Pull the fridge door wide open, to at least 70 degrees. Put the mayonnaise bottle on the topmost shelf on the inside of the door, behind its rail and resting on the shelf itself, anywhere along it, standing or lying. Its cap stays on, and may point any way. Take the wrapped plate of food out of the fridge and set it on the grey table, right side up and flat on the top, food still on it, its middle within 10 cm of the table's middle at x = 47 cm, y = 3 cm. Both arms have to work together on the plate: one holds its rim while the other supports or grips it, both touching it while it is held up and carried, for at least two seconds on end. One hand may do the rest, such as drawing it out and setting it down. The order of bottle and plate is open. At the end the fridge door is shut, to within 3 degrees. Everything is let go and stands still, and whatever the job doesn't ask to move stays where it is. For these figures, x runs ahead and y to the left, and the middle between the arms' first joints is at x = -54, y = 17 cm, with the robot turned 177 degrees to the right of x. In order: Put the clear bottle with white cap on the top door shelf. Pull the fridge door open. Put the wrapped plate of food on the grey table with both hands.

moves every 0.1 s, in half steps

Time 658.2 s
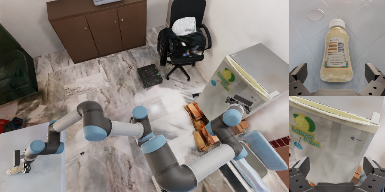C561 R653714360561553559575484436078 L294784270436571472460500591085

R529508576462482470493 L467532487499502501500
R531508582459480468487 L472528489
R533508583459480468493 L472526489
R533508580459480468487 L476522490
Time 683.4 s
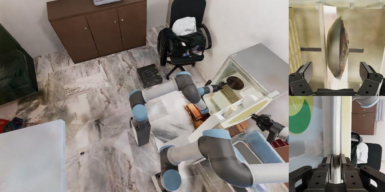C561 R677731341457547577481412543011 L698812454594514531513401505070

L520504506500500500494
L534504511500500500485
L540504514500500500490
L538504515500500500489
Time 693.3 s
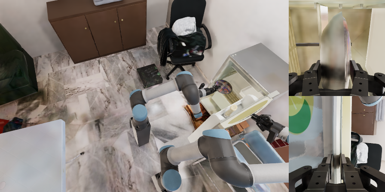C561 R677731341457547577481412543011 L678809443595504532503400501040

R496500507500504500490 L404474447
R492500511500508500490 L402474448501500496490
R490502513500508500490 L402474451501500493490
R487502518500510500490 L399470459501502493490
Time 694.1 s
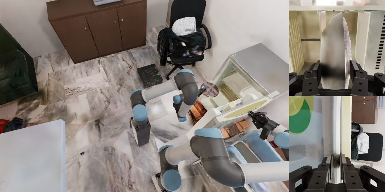C561 R674731346467547582486412545011 L640802432595501531501400500040

R487502524500512500490 L398452523
R489502523500512500490 L403450539500504497490
R490504521500510500490 L405450544501504496490
R490502521500510500490 L407450551
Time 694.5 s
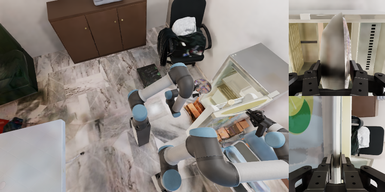C561 R672731350473547584489412546011 L622795439596501529501400500040

R490502521500510500490 L407448548500504497490
R490504521500510500490 L408448550501504499490
R493504521500510500490 L407448548501506499490
R493502521500510500490 L413454546
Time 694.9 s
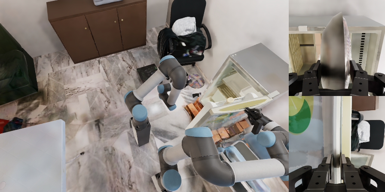C561 R670731353479548585492412547011 L605788448597501526501400500040

R493502518500508500490 L417456544500504497490
R494504520500508500490 L429462537
R500500500500500500490 L500500500500500500490
R500500500 L500500500
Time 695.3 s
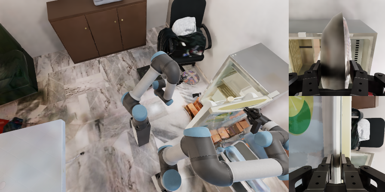C561 R669731353480547586493412547011 L597785453597501525501400501040

R503500503 L504500499
L480484511
R504500496 L501494499
R508500497 L501494499
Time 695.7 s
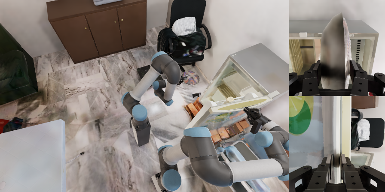C561 R669731353480547586493412547011 L596785453597502525502400501040

R513502487 L501494499
R510502487 L501494499
R514502489 L501494499
R517502489 L501496499
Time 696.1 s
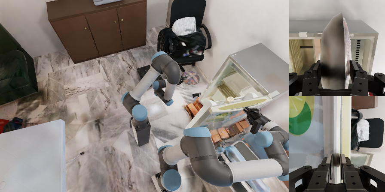C561 R669730353479547586493412546010 L596784453597501525501400501040

R514502486 L500496500
R521504479497502500490
R530506470497502500494
R515512473
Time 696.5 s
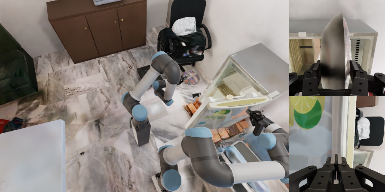C561 R672730349481547586493412547001 L596784453597501525501400500040

R501508493500498500539
R500508500499498501539
R500510500499500501539
R500510500499500501527
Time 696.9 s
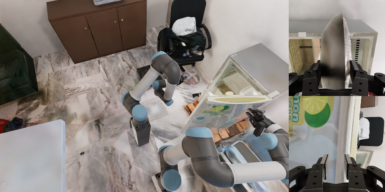C561 R672730349480547586493412547029 L596784453597501525501400500040

R500510500499500501516
R500506500499500501505
R500506500
hold
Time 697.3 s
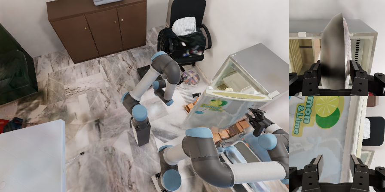C561 R672731349480547586494412547040 L596784453597501525501400500040

hold
hold
hold
hold
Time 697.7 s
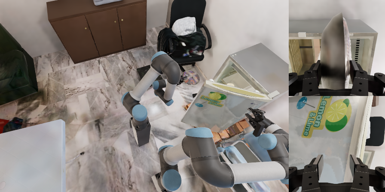C561 R672731349480548586494412547040 L596784453597501525501400500040

hold
hold
hold
hold
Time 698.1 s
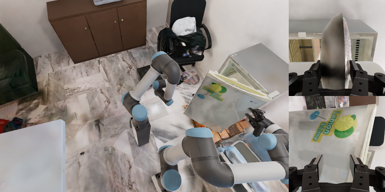C561 R672731349480548586494412547040 L596784453597501525501400500040

hold
hold
hold
hold
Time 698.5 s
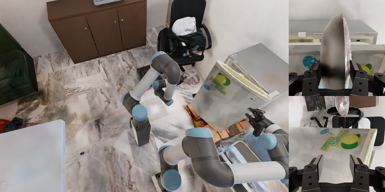C561 R672731349480548586494412547040 L596784453597501525501400500040

hold
hold
hold
hold
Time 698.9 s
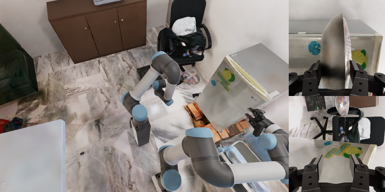C561 R672731349480548586494412547040 L596784453597501525501400500040

hold
hold
hold
hold
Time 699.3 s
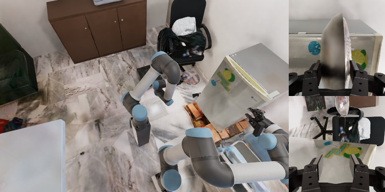C561 R672731349480548586494412547040 L596784453597501525501400500040

hold
R492506509
R485512516503500500500
R466524534506500500505
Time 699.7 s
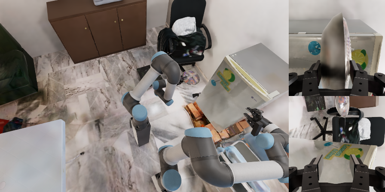C561 R670733351480547586494412547040 L596784453597501525501400500040

R454530547507500499505
R435542565510502499511
R427550574511502500506
R424550577511502500510
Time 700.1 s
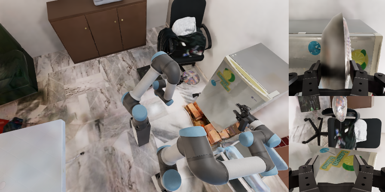C561 R659742363481542589494409541050 L596784453597501525501400500040

R428548572511500500505
R435542565508502500509
R439542561508502500505
R444540557508502500508
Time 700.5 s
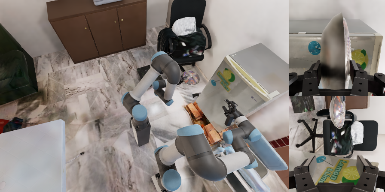C561 R647750375482537591494407536059 L596784453597501525501400500040

R445540555510500501500
R446540554508500503507
R449538554507502501500
R449540554507502501508
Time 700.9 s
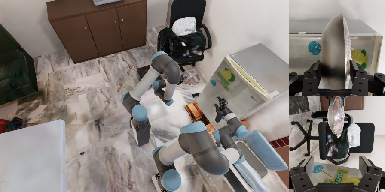C561 R637758385483532593495405532067 L596784453597501525501400500040

R446540554507502501500
R445542555507500501508
R444542557508500500500
R441548562508500500509
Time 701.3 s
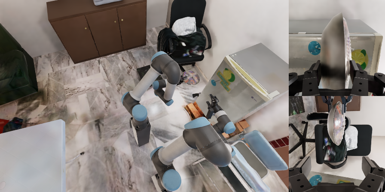C561 R627766395483527595495404527075 L596784453597501525501400500040

R437550567510502501505
R439546564508502500509
R445542558508502500500
R462528541506500500505
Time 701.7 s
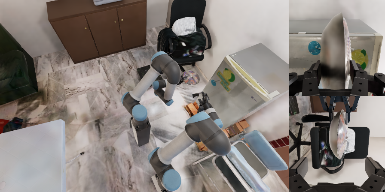C561 R616774406484522596496402522083 L596784453597501525501400500040

R473520530
R490506513
R497502508
R504498501
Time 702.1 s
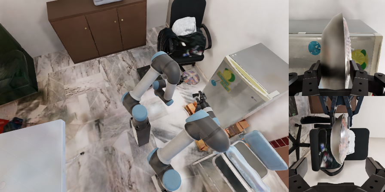C561 R613776409483521596496402521085 L596784453597501525501400500040

R504498501
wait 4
R499502510503500500500
R497504520506500500500
R493510541507500501486
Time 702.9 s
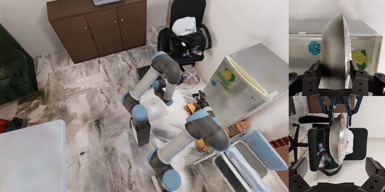C561 R613777411483519597496402519084 L596784453597501525501400500040

R492512554508500503486
R489514565510500501477
R489514565510500501489
R488514564510500501486
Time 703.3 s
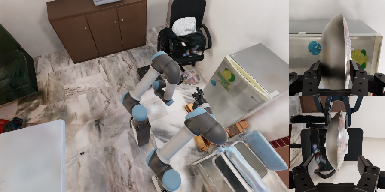C561 R612779422483513598497401513061 L596784453597501525501400500040

R488512561507500501495
R488510555504500501495
R489508551
R490506547
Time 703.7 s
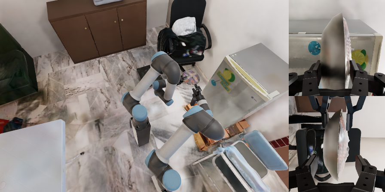C561 R610781432483510598498401510056 L596784453597501525501400500040

R492504542
R492504534
R493504527
R493504521
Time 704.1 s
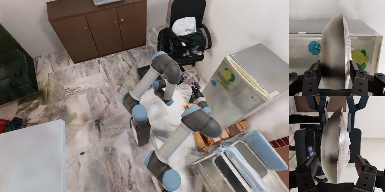C561 R609781438483510598498401510056 L596784453597501525501400500040

R494502517
R496502510500500500495
R497502506500500500495
R497502503500500500491
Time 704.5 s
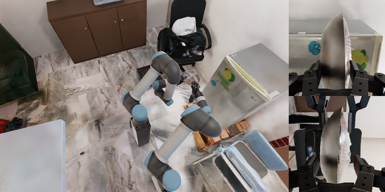C561 R609781440483510598498401510051 L596784453597501525501400500040

hold
R499500501500500500469
R499500501500500500472
R499500501500500500473
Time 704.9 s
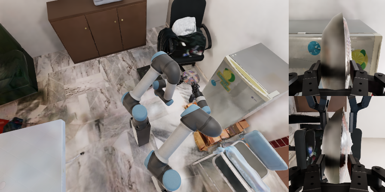C561 R609782440484511598498401510030 L596783453597501525501400500040

R497498500500500500487
R497496500500500500493 L501504499
R497496500500500500493 L501504499
R497496500500500500493 L501504499
R497496500 L501504499
R497496500 L501504499
R497496500 L501504499
R497496500 L501504499
R497496500 L501504499
R499496501 L501504499
R499496501 L501504499
R499496501 L501504499
R497496500 L501504499
R497496500 L501504499
R497496500 L501504499
R499496501 L501504499
R499496501 L501504499
R499496501 L501504499
L503504497
L503504497
L503504497
R494494503 L496502499
R489494506501498499490 L490498501
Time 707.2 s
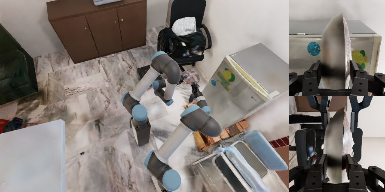C561 R609782440484511598498401511027 L595783454597500526500400500040

R482490510 L482494507
R476488513501496499490 L477492509500498500490
R469484517500494500490 L468488513500496500490
R465480521500494500490 L462484516500494500490
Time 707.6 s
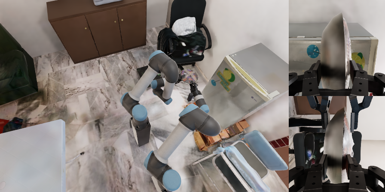C561 R604780442481511598498401511026 L590781456596500527500400500040

R458476526500494500490 L455478520499494501490
R453474527501494499490 L452476520499494501490
R452472528501492499490 L451476521500494500490
R452472528500492500490 L451476521500494500490
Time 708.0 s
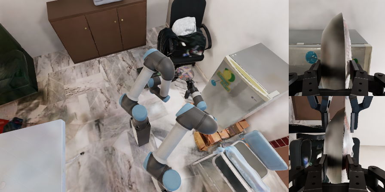C561 R596775447477511597497401510026 L582777460595500531500400500040

R452474528500492500490 L451476521500494500490
R452472528500492500490 L451476521499494501490
R452474528501492499490 L451478521500494500490
R452474528500494500490 L451476521500494500490
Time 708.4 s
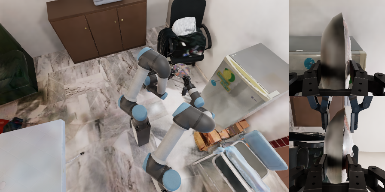C561 R587771452473511596497401510026 L572772465593500536500400500040

R452474528501494499490 L449476520500494500490
R452472528500494500490 L451476521500494500490
R452472528500492500490 L451476521500494500490
R453472527500492500490 L451476521500494500490
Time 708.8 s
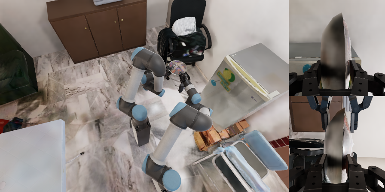C561 R578766457469511594496401510026 L563768469592500540500400500040

R453472527501492499490 L451476521500494500490
R452472528501494499490 L451476521500494500490
R452472528500494500490 L449476523499494499490
R452472528500494500490 L451476521499494499490
